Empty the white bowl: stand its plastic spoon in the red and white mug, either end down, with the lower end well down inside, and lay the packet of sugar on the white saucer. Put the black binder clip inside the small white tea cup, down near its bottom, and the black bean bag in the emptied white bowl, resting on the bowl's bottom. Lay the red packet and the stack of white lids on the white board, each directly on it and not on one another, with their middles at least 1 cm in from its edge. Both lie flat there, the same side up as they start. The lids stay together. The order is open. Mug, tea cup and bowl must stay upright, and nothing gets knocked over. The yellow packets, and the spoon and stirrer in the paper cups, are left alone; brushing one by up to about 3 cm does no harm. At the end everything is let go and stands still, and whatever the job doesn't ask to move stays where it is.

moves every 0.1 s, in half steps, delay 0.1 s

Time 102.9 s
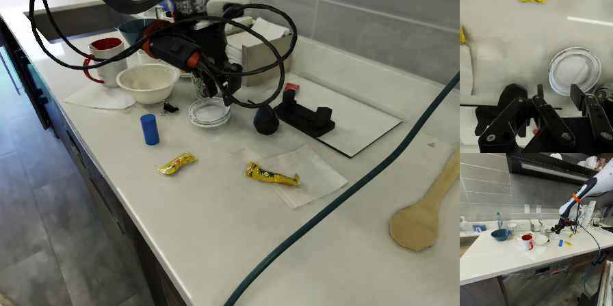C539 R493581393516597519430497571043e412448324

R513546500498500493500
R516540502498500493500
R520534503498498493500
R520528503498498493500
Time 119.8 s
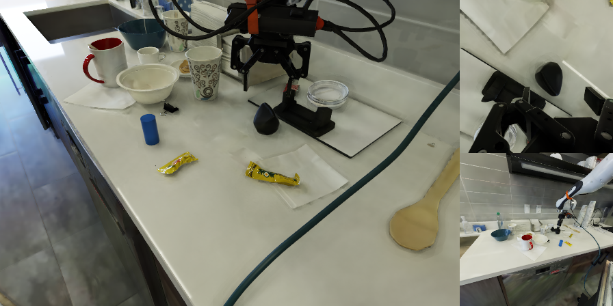C539 R517576390499600500404499527078e428458333

hold
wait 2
R501508503501488498500
R501516503501476498500
R502526501500464500500
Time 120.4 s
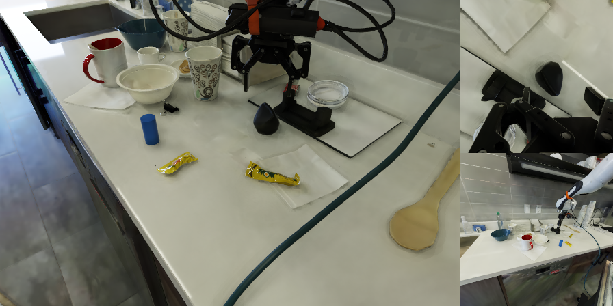C539 R517577390499600500402499522078e428458333

R503534499498456499500
R504546499498452499500
R506558500498452499500
R506566500498466499500
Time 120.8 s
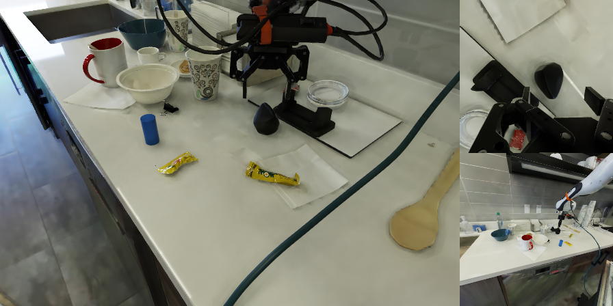C539 R517581390499600500400499499078e429459333

R508564501498480499500
R508558501498492499500
R507548505
R506540506
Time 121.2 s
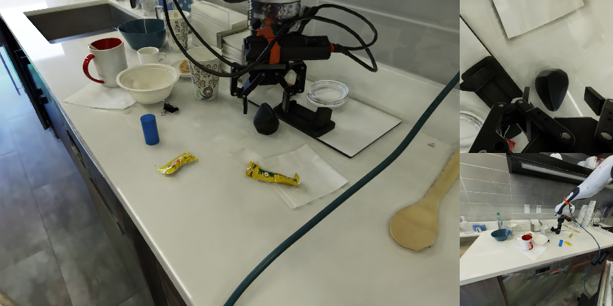C539 R517589389499600499400499490078e431461335

R506530506
R506526506
R506526506
R506528508
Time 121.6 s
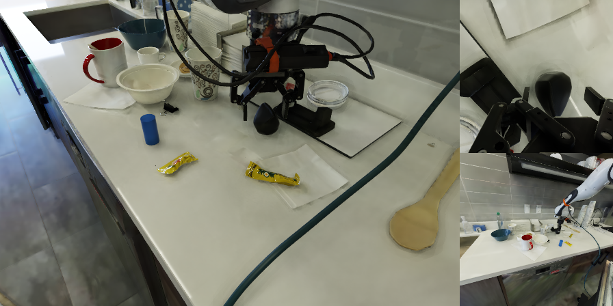C539 R517591389500600498401500490078e432463337

R506530508
R506526508
R506520506
R506516506
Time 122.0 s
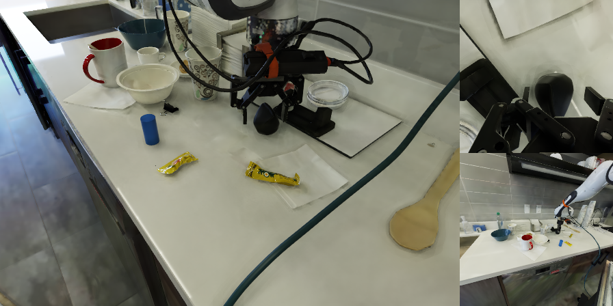C539 R517594389500600498401499490078e433464337

R506512506
R506512508
R506512508
R506510506
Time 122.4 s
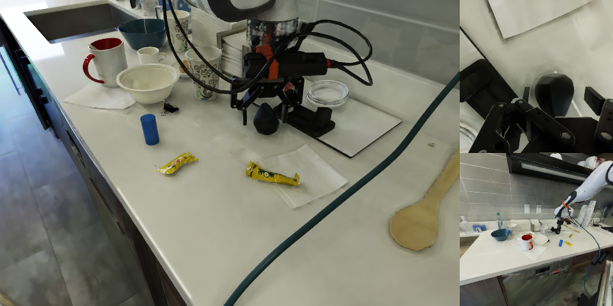C539 R517594389499600499400499490078e433464338

R507508505
R507504505
R507500505
R504498501
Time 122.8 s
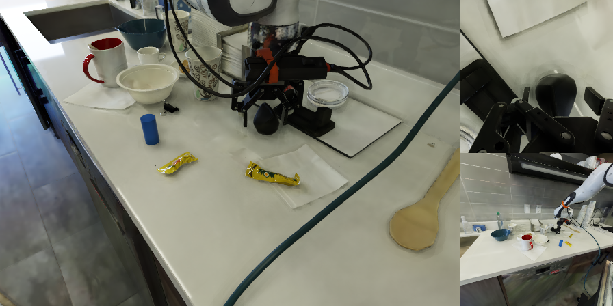C539 R518596390499600499400499491078e433465339

hold
hold
hold
hold
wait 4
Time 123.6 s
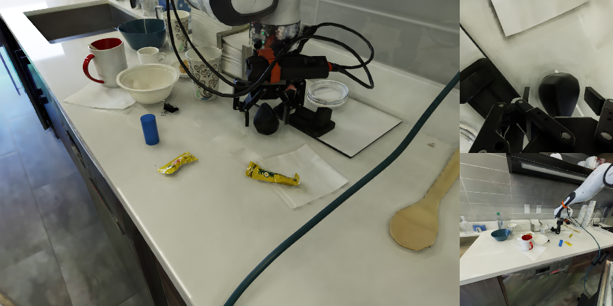C539 R518596390499600499400499491078e433465339

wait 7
R498498499500498500460
R498498499500498500460
R498498499500500500460
R498498499500500500460
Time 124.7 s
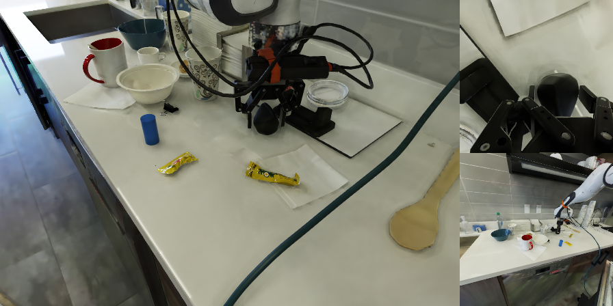C539 R518596390499600499400499490055e433465339

R500498500500500500460
R500498500500500500460
R500498500500500500460
R500498500500500500460
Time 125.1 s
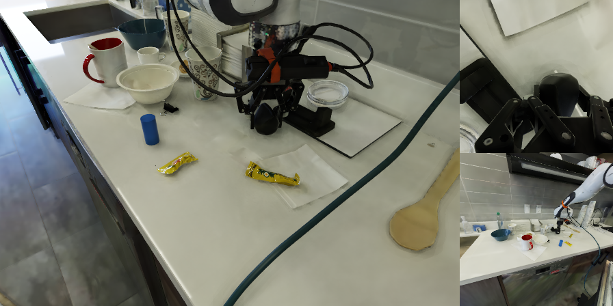C539 R518596390499600499400499490053e433465339

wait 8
R484474503
R469450504
R442442507
R419444507
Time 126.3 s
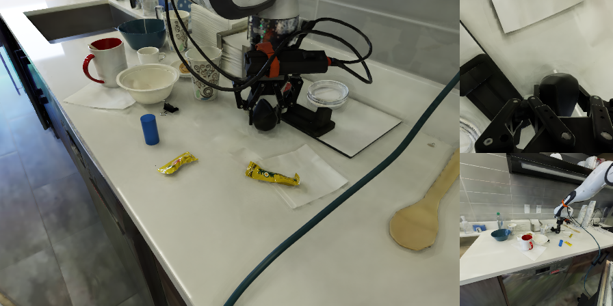C539 R516591392499600500401499489053e431463337

R402454506
R424472499
R425478497
R425480497
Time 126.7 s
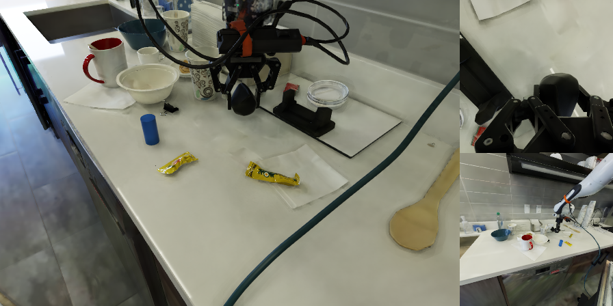C539 R503585394498600500401498488053e425457333

R415478500
R436482501
R433480508501504496490
R432478512502504494490
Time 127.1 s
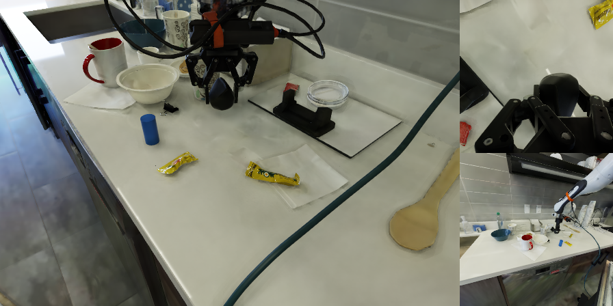C539 R492582395497600498401496488053e420452329

R424476518502504494490
R442482514502504494490
R441480522504504495490
R441480528504506495490
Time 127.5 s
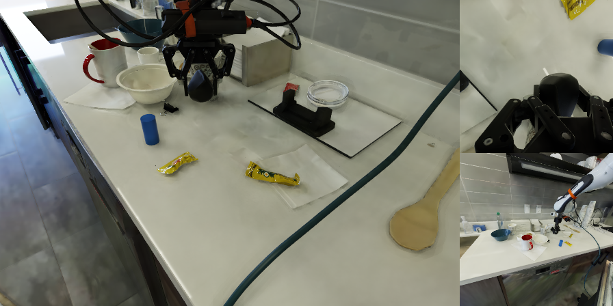C539 R481579398496600498401496488053e416450325

R434478536502506494490
R449484531502504494490
R447482536502504494490
R445482542
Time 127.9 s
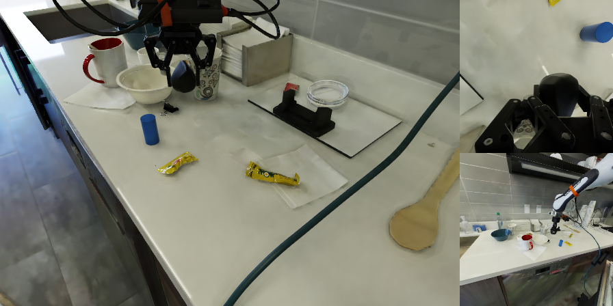C539 R472576404497600499401497489053e413448323

R439478553
R454482541
R456482548
R457480557
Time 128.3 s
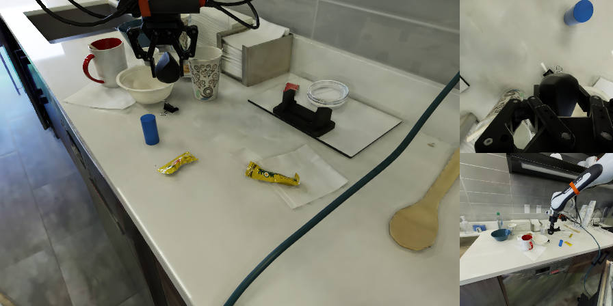C539 R463574410498600500401498489053e411447323

R453476568
R465482558
R464494561
R467504563497504497490
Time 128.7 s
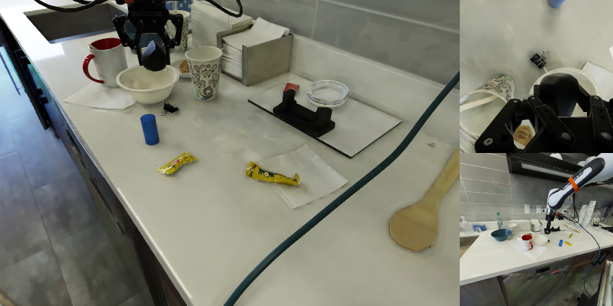C539 R455570417497600501401497489053e409448324

R469512565495504496490
R475514559495504496490
R480524550497504497490e501524545
R487532542e504524542
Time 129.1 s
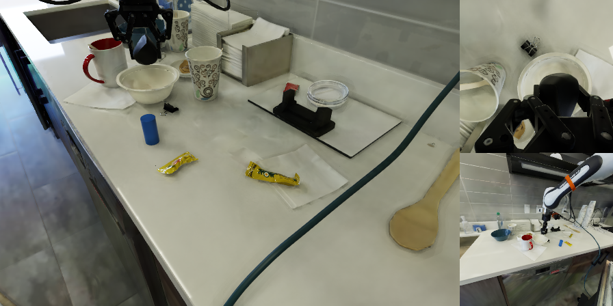C539 R450570424498600500401498489053e408449327

R494534536
R501532532
R503530533
R504524531
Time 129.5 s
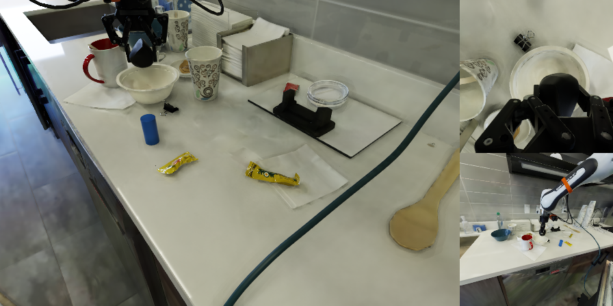C539 R447573426497600499401497489053e408451330

R505526529501504496490
R508528526501504496490
R508530524503504497490
R510528525503506497490
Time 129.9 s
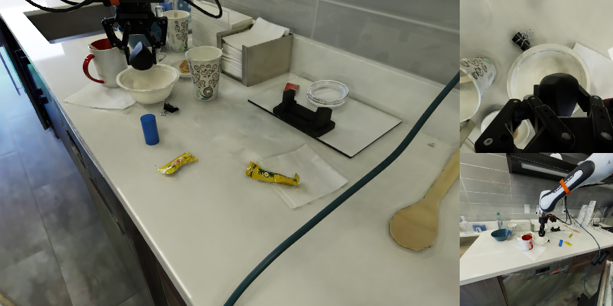C539 R447575426498600498401497489053e408452331

R510524525503506497490
R508518524503506497490
R508514526505504498490
R506512525505504498490
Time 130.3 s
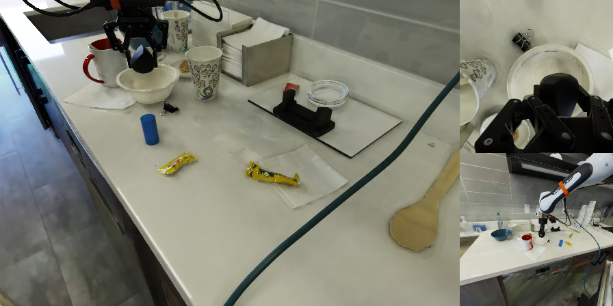C539 R447576426498600497401498489053e408452333

R506512525505504498490
R506512519
R505510515
R504506508
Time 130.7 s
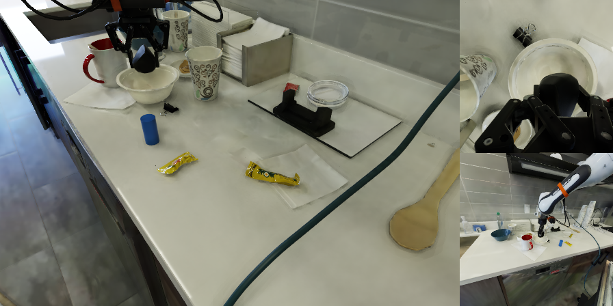C539 R448578429499600499400499490053e408453334

R501502504
hold
R498496499
R499496497
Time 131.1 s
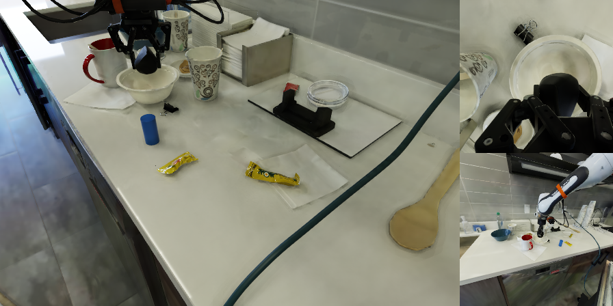C539 R448578430499600499400499491053e408454335

R497498497
R497498497
R498498495
R498498495
R498498495
R498498495
R498498495
R498498495
R498498495
R498498495
R498498495
R498498495
R499500497
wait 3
